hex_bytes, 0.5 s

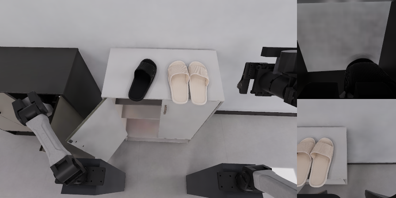R 354 525 318, 3 68 74, 100 0 -4, 73. L -576 916 577, 9 10 99, 100 2 -9, 2. Camera 736, -1 89 46, 100 1 0

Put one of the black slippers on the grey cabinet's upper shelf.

8008008008008008000008048058B17F67FC823FFF
